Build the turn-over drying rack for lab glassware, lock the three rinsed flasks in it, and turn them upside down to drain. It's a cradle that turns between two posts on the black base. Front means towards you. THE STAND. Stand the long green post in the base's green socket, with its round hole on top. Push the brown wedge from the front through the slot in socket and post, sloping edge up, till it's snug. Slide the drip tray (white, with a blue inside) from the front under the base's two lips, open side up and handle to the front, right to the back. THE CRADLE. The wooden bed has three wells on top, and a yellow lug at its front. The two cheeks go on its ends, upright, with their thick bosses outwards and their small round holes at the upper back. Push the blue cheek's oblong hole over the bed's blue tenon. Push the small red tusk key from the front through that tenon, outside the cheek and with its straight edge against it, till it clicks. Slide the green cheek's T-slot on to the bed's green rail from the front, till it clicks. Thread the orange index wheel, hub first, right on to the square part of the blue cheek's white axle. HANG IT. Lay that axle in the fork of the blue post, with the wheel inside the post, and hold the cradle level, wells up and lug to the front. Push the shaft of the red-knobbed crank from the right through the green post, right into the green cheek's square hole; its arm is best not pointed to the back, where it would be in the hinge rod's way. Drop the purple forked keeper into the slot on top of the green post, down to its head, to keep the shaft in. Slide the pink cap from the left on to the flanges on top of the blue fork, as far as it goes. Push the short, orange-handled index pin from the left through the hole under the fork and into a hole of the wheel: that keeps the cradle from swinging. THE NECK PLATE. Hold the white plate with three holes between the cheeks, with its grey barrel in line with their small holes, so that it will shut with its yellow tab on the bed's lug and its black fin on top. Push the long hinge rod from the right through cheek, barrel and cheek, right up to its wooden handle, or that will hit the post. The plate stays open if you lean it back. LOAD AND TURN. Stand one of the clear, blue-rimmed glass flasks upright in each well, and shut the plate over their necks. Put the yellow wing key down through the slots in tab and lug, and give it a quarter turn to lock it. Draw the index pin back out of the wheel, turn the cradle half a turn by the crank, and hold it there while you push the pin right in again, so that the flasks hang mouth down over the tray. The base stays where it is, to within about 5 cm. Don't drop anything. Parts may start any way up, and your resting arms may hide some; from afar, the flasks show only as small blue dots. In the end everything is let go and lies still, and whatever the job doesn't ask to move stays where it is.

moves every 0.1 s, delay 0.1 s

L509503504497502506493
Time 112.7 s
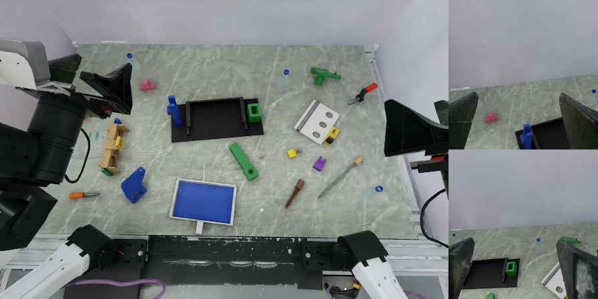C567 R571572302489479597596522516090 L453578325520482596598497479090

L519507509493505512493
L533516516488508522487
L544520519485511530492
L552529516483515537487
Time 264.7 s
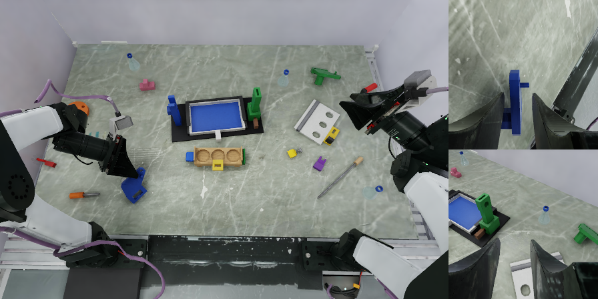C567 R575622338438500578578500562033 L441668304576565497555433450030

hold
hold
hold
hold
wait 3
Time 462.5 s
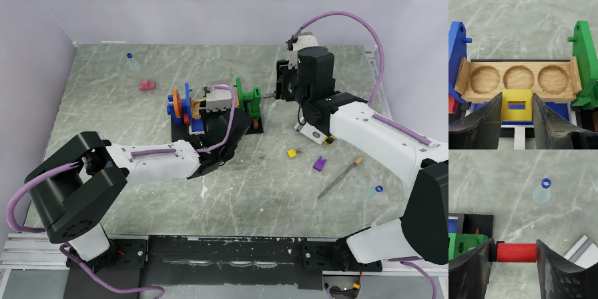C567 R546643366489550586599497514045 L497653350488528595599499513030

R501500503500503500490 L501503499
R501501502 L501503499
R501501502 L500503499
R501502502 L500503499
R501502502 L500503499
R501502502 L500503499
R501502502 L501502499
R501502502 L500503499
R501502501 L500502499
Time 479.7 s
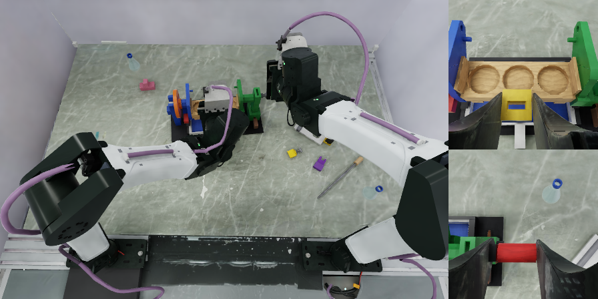C567 R540644366492550586599497511045 L497653349490529595599498511030

L501491502501498497490
L501491502502498497490
L501491502502498497490
L501491502502498497490
L501491502502498497490
L501490502502498497490
L501490502502498497490
L501489502502499498490
L501489502501499498490
L501489502
L501489502502499498490
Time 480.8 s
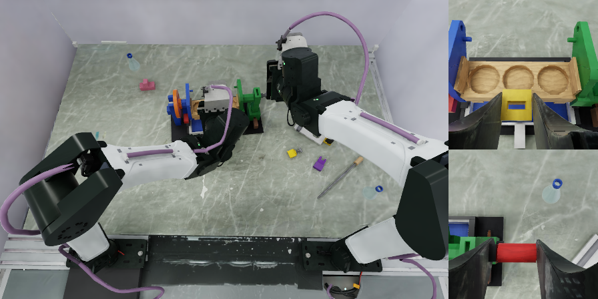C567 R540644366492550586599497511045 L497653349490530595599497511030

L501489502502498498490
L501489502502498498490
L501489502502498498490
L501489502502498498490
L501489502502498498490
L501489502502498498490
R499500499 L502489503502498498490
R497500499 L501489503502498498490
R496500499 L501489504502498498490
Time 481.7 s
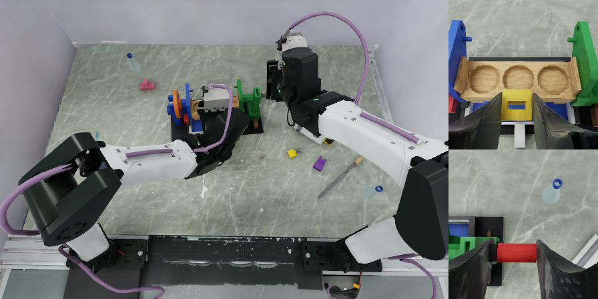C567 R540644366492550586599497511045 L496653349490530595599497511030

R496500499 L502489504502499498490
R495500499 L502489505502499498490
R495500499 L502489506502499498490
R496500500 L502490506502499498490
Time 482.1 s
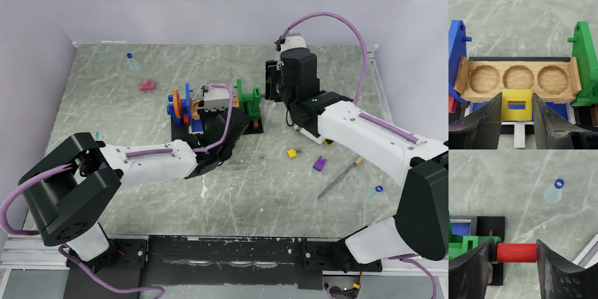C567 R539643366491550586599497512045 L496653349490530595599497511030

R498501500 L502489506502499498490
L502489506503499498490
L502489506503499498490
L502489505503499498490
L502489506503499498490
L502489506503499498490
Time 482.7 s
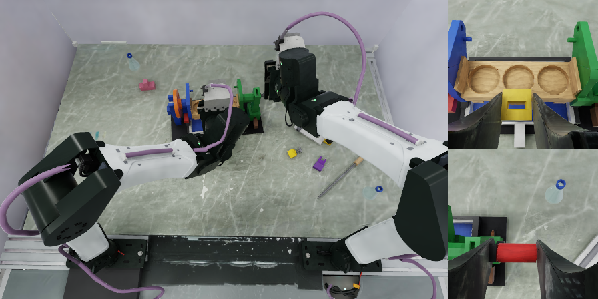C567 R539643366491550586599497511045 L496653349490530595599497511030

L502489506503499498490
L502490506503499498490
L502489505503499498490
L502489505503499498490
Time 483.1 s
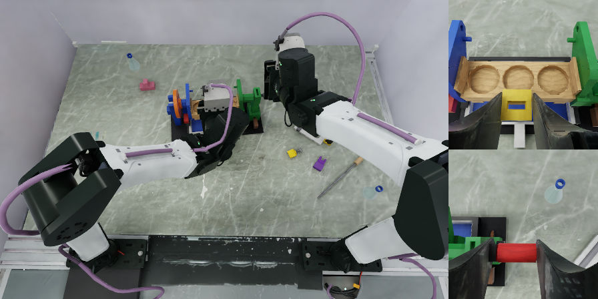C567 R538643366492550586599497511045 L496653349490530595599497511030

L502489506503499498490
L502490505503499498490
R496501499 L502490505503499498490
R493501499 L502490505503499498490
R494501499 L502490505503499498490
R492501499499499501490 L502490505503499498490
R489501499499498502490 L502490505502499498490
R489501498499498502490 L502490505503499498490
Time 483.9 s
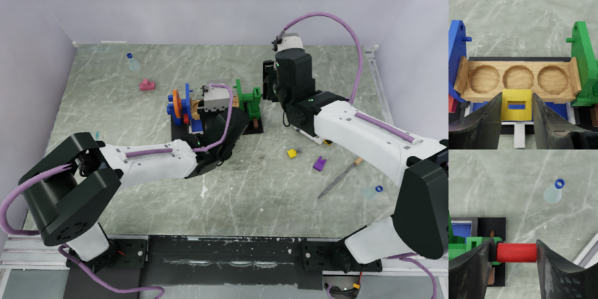C567 R538643366494550587599496509045 L496653349490530595599497511030

R486502498499498503490 L502490505502499499490
R485502497498498503490 L503490504
R486502497498497504490 L503490504
R487502497498497504490 L503490504
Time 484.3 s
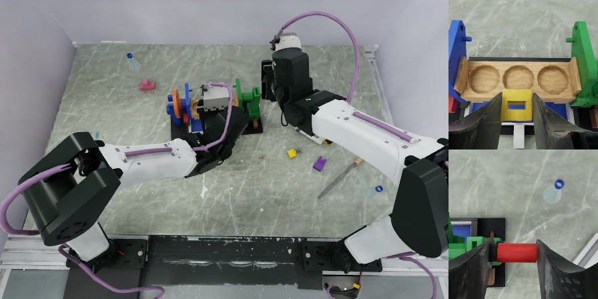C567 R537643366495550587600495508045 L496653350490531595599496512030

R487502497499497504490 L503491504
R487503497499497504490 L503491503503500499490
R487502497499496504490 L503491503503500499490
R487502497499496504490 L503491503503500499490
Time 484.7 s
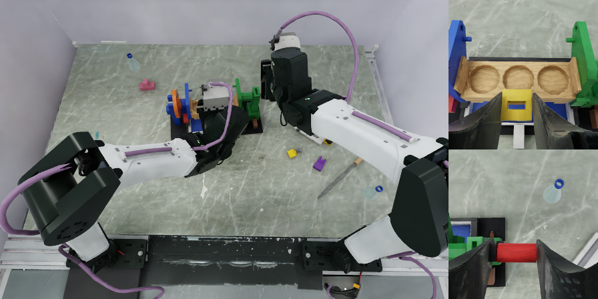C567 R537643366496550587600494508045 L496653350490531595599496512030

R487503497499496505490 L503491503503500499490
R487503498499496505490 L503490503503500499490
R487503497499496504490 L503491503
R487502497499496504490 L503491503
R487503497499496504490 L503491503
R487502498499496505490 L503491503
R487502498499496505490 L503491503
R487502497499496504490 L503491503
R487502497499496504490 L503491503
R487503497499496504490 L503491503
R487502498499496505490 L503491503
R487503497499496504490 L503491503
R487502497499496505490 L503492503
R487502498499496505490 L503492503
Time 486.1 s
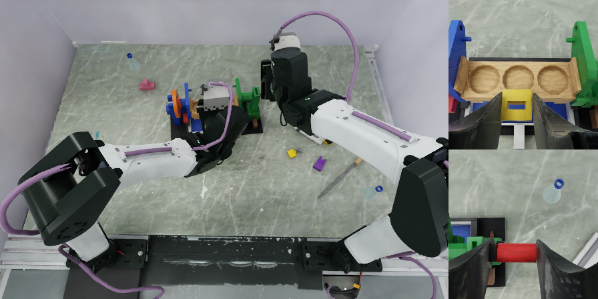C567 R537643366496550587600494508045 L496653350490531595599497512030

R487502497499496504490 L503492503
R487502497499496504490 L503492503
R487502497499496505490 L503492503
R487502497499496505490 L503492503
R487503497498496504490 L503492503
R487503497498496505490 L503494503502499498490
R488503497498495505490 L503495503502498498490
R488503497498495506490 L503496502502498498490
R488503497498495506490 L503498502502498498490
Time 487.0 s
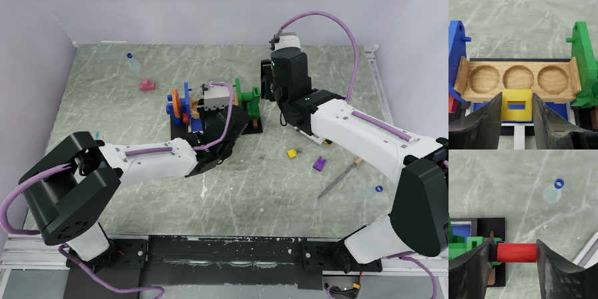C567 R537643366496550587600495507045 L496653350489530595599498512030

R488503497498494506490 L502499501502497497490
R488503497498494506490 L502500501502497497490
R489503497499494506490 L503500501502497497490
R490503497499495505490 L502500500502498497490
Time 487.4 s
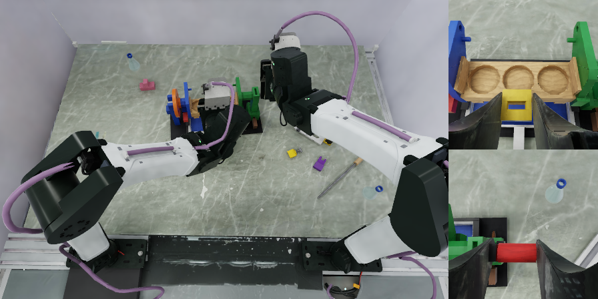C567 R537643366495550587600496508045 L496653350488530595599498513030

R490503497499495505490 L502500500501498497490
R490503497499495505490 L502499500501498497490
R490503497499495505490 L502500500501498497490
R490503497499495505490 L502499500501498497490
R490503497499495505490 L502499500501498497490
R490503497499495505490 L502499500501498497490
R490503497499495504490 L502500500501498497490
R490503497499495504490 L502499500501498497490
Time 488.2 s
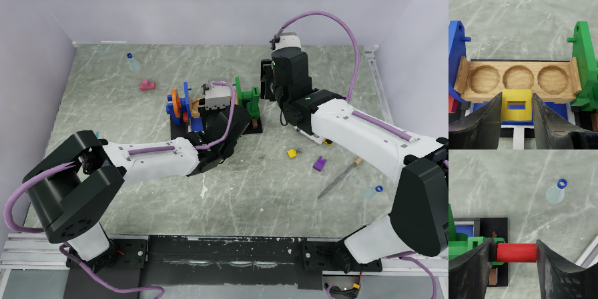C567 R537643366494550586600497508045 L496653351488529595599498513030

R491502497499495504490 L502499500501498497490
R491502497499496503490 L502500500501499497490
R491502496499496503490 L502500500501499497490
R491502496499496503490 L502500500501499497490
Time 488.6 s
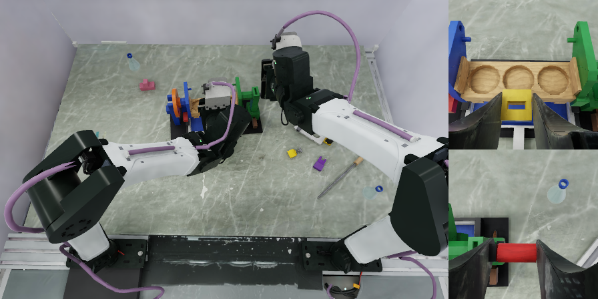C567 R537643366493550586600498509045 L496653351487529595599498514030

R491502496499496503490 L502500499501499497490
R491502496499496503490 L503500499501499497490
R491502496499496503490 L502500500501499497490
R491502496499496503490 L502500500501499497490
R491502496499496503490 L502500500501499497490
R491502496499497502490 L503500499501499497490
R492502496499497502490 L503500500501499497490
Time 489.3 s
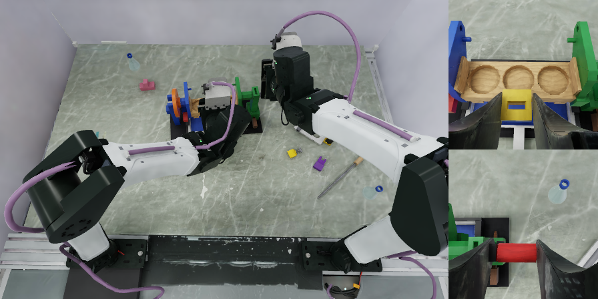C567 R537643366493550586600498509045 L496653351487529595599499514030

R492502496499497502490 L503500500501499497490
R492502496499497502490 L502500499501499498514
R492502496499497502490 L501500499
R492502496499497502490 L501500499500500499516
L499513494495503503500
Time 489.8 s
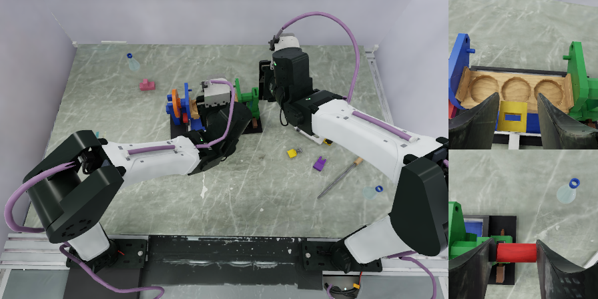C567 R534644366488551585599502513045 L497647353485523596598492518043

R501500499 L496527488489506508512
R499500500 L496531486488506509510
R498500500 L496532486488507509507
R496500500 L497532486488507509500
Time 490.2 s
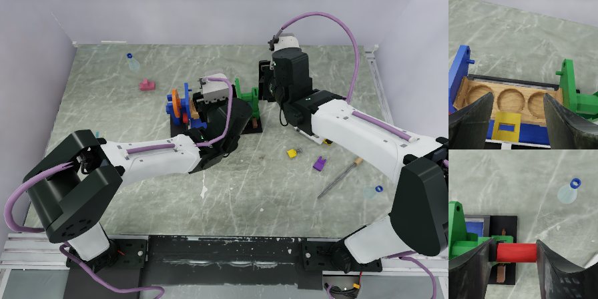C567 R534644365488551585599502513045 L497644354483520596597488520055

R495500500 L497532486487507509500
R494499500 L497533486487507510500
R494499500 L497533486487507510500
R494499500 L497533486487508510500
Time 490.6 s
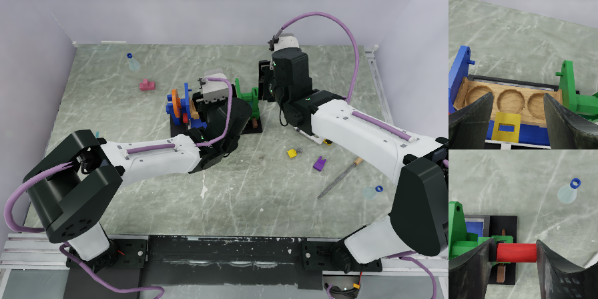C567 R534644365488551585599502513045 L497644354483520597597488520055

R495500500 L497533486487508510500
R495500501 L497533486487508510500
R495499501 L498533485487508510500
R495500501 L498533485487508510500
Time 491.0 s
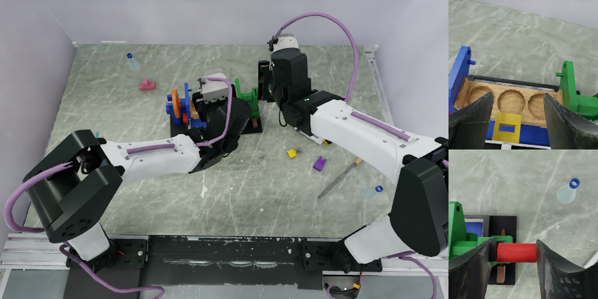C567 R534644365489550586599501512045 L497644354483520596597488520055

R495500501 L498533485487508510500
R495500501 L498533485487508510500
R495499501 L498533485487508510500
R495500501 L498533485487508510500
R495500501 L497531486488507509500
R495500501 L497526488489506508500
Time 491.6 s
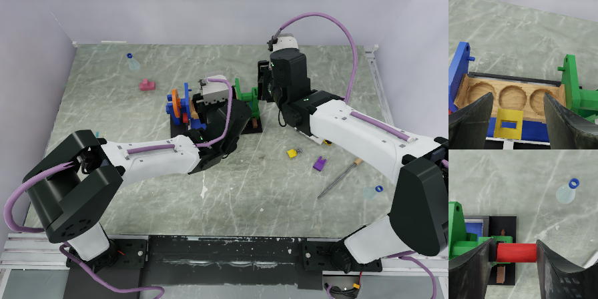C567 R534644365490550586599500512045 L497647353484522596598490518055

R495500501 L499517491492504506500
R495500500 L499511494494503504500
R495500500 L499509494495502504500
R495500500 L499508495496502503500
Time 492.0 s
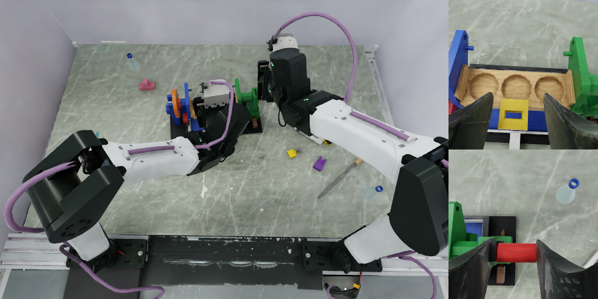C567 R534644366490550586599500512045 L496650352486526596599495516055

R495499500 L499507495496501503500
R495500500 L499507495496501503500
R495500500 L499507495496501503500
R495500500 L499506496497501503500
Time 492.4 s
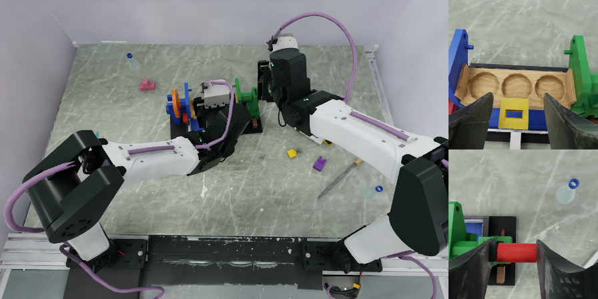C567 R534644366490550586599500512045 L496651352486527595599495515055

R495500500 L499506496497501503500
R495500500 L499506496497501502500
R495499500 L499506496497501502500
R495500500 L499506496497501502500
R495500500 L499506496497501502500
R497500500 L500491497498501501500
R500500500500500500490 L501476498499501500500
R499500500500500500532 L502465498
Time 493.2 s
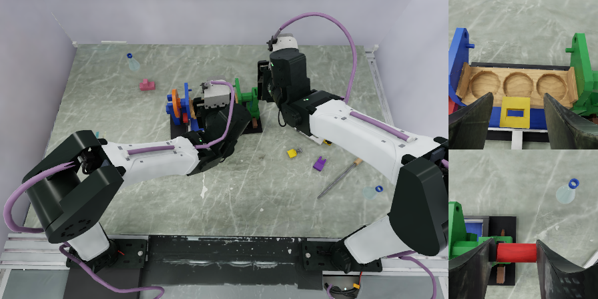C567 R534644366490550586599500512045 L496651351486528595599497515055

R499500500500500500532 L503457500
R503493506500501499531 L494463499500504500500
R518487513499504495500 L482473496499506502500
R522478520499505494500 L462480490501514504500
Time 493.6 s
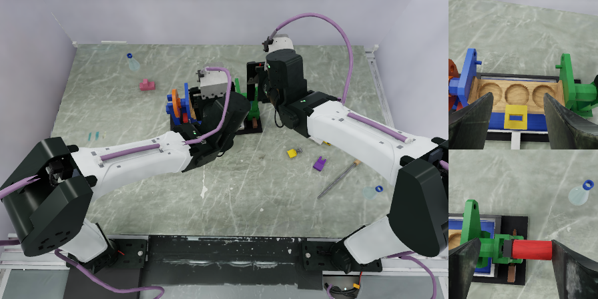C567 R529643365485550585599504515076 L495638351489526596599493514055

R521471522499505494500 L444483486503519505500
R527461512500508495495 L435484483507525504500
R536459500499513495495 L440477485511529501500
R552485468491518492490 L449478486513533500500
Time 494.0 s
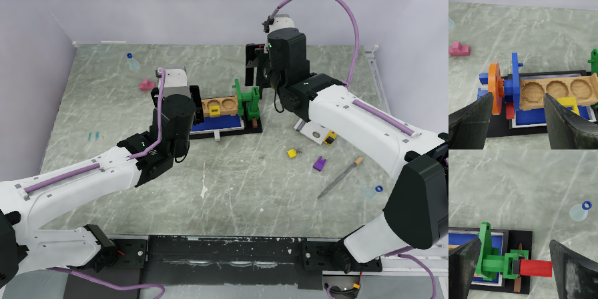C567 R527633370482547586598507517073 L474634345500525597600495502055

R565505441485523490493 L457482486512535502500
R575512426484526490489 L466488486511535503500
R581520420483529489493 L472492485510536503500
R581527422483529488489 L478496484508536503500
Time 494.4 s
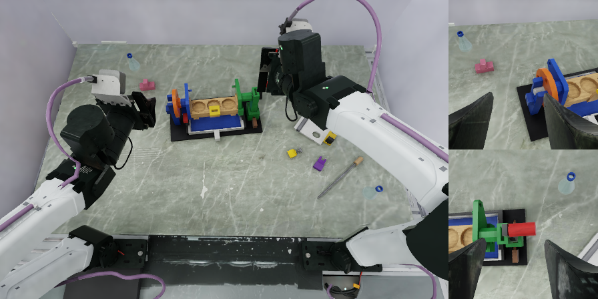C567 R535631357491555583599511504062 L450628342518514597598493482055

R581531424483530488493 L480499483507536502500
R584536425483530487489 L484491486508535503500
R586538426483531487493 L485483488511533503500
R584542428484530487494 L490485489510531503500
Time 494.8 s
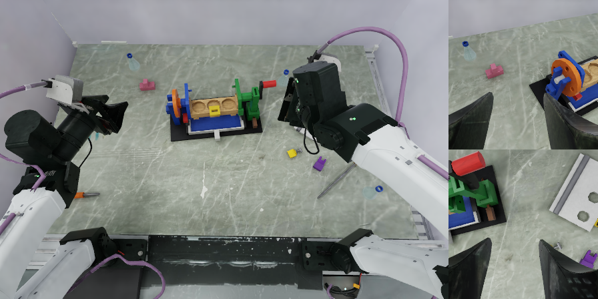C567 R549637336505566575598512483050 L435627339538508592593494463055

R581546428484528487500 L491484490510528502500
R575550438487526487500 L494484492509522503500
R568550448489524488500 L496487494507517502500
R557552461491519488500 L500490496505513502500
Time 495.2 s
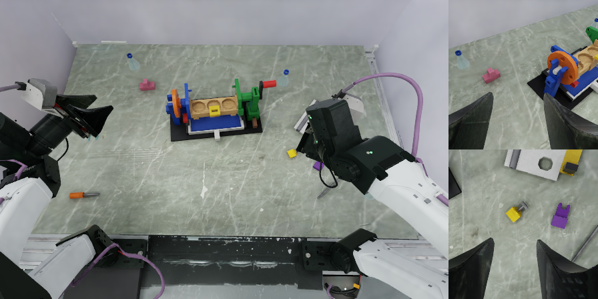C567 R562650318517575564593510464046 L429626337554503584584495447055

R549553471491515488500 L502492499504509502500
R539541487495511489500 L502495501502506501500
R530527502499509490500 L501496502501504501500
R523517508500507491500 L500497503501503501500
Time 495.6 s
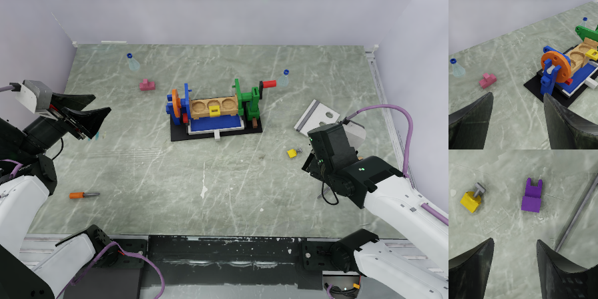C567 R569665310524580555588505454046 L429624336559501581581498441055

R521514506499506491500 L499497503
R524511499497506490500 L499497504
R526509494497506490500 L499497504
R528507491496505489500 L499497504
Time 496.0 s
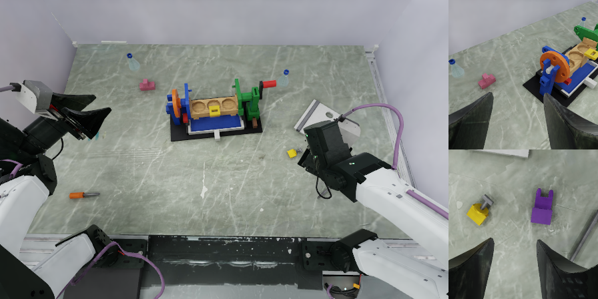C567 R567667315524579557588508452046 L430624335560501580580498440055

R528506490496505489500 L498497504
R529506489496505488500 L499497504
R529506488495505488500 L498497504
R529507488495505488500 L498497504
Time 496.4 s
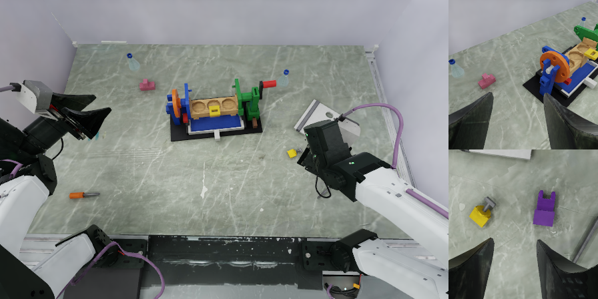C567 R567667315523579557587509452046 L430624335560501580580498440055

R529507488495505488500 L499497504
R529507488495505488500 L498497504
R529506488495504488500 L498497504
R529506488495504488500 L498497504
R529506488495504488500 L498497504
R529506488495504488500 L498497504
R529506488495504488500 L498498503
R527506488495504488500 L499500502
R522504489496503489500
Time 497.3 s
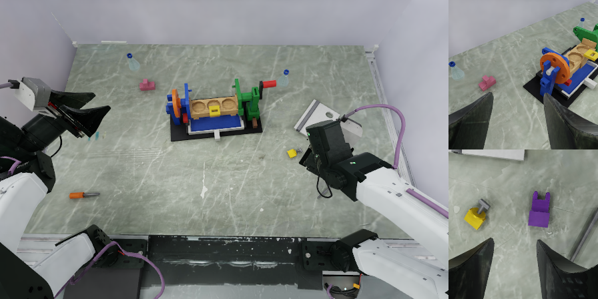C567 R569668315525579556586507450046 L429623336561501579579499439055

R516501492498502491500
R513500495499501493500
R512500496499501493500
R511499496499501494500
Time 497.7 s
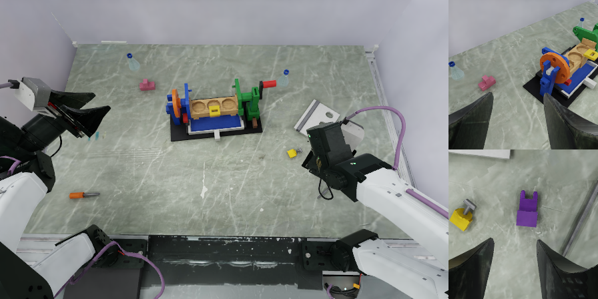C567 R571669313529579554586503449046 L429623336561501579579499439055

R510498497499501494500
R510498497499502494500
R510498497499502494500
R510498497500502494500
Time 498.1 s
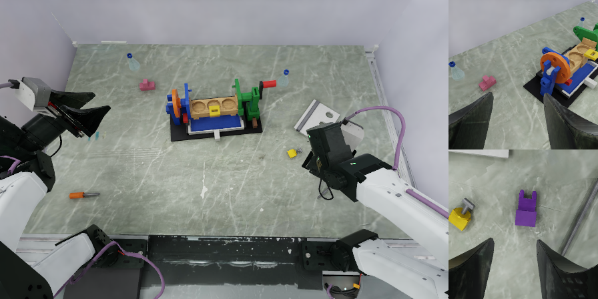C567 R572669313529579553586503449046 L429623336561501579579499439055

R510498498500501494500
R510498498500501495500
R509498498500501495500
R509498498500501495500
R509498498500502495500
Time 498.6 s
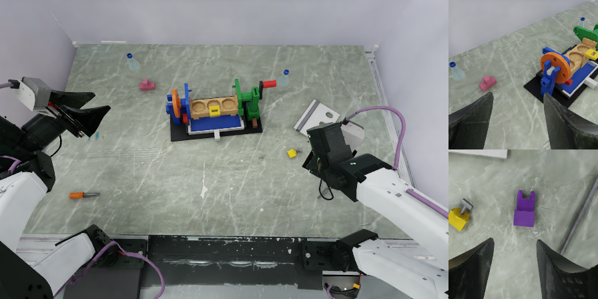C567 R572669313529579553586502449046 L429623336561501579579499439055

R509498498500502495500
R509498498500501495500
R509498498500501495500
R509498498500501495500
R508498498500502495500
R509498498500502495500
R508498498500501496500
R507499498500501496500
R507499498500501496500
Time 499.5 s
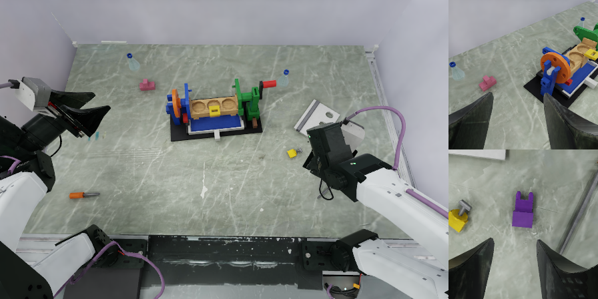C567 R573669313531579553586501449046 L429623336561501579579499439055

R506499498500501496500
R506499498500501496500
R506499498500501496500
R506499498500501497500
R506499498500501497500
R505499498499501497500
R505499498
R506505500499502498500
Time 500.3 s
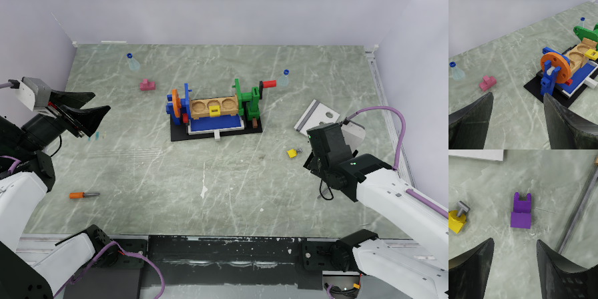C567 R573669313531579553586500449046 L429623336561501579579499439055

R507510503499504498500
R508515505499505499500
R506516507499505499500
R505512509501505500500
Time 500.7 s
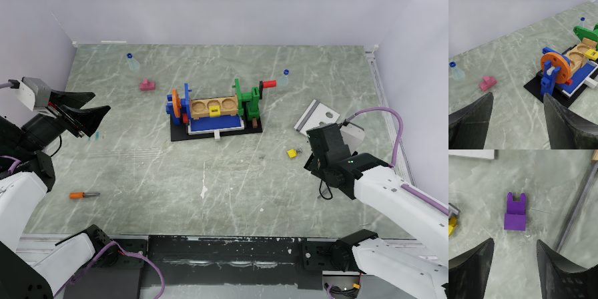C567 R575673312534580550585497447046 L429623336561501579579499439055

R502506510503504501500
R502505510503504501500
R502506508503504501500
R502506507502503501500
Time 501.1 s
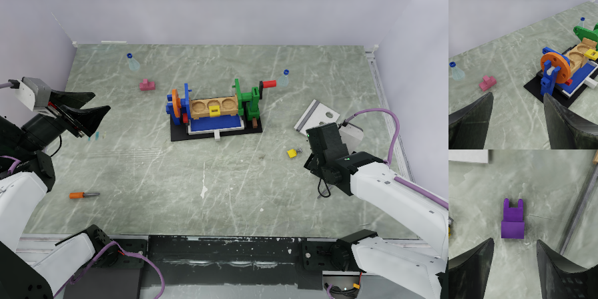C567 R576675314535580548583497445046 L429623336561501579579499439055

R502507507502503501500
R502507507503503501500
R501505506502503501500
R500504505502502501500
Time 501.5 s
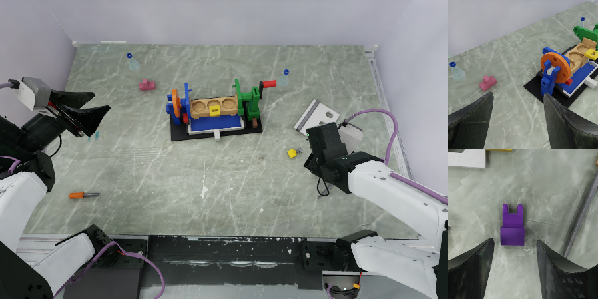C567 R576677314536580548583497444046 L429623336561501579579499439055

R500500505502502501500
R500500505502502501500
R500500504
R500500504
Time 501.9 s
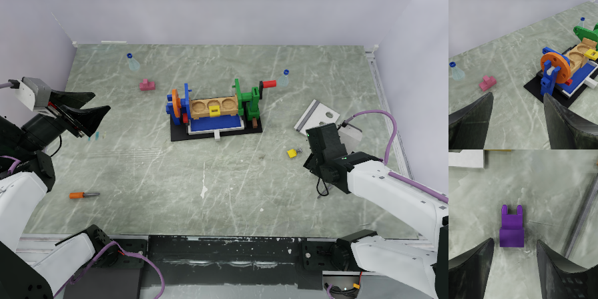C567 R577678315536580548582497443046 L429623336561501579579499439055

R500500504
R500500504
R500500504
R499500504
R499499503
R499499503
R499498502
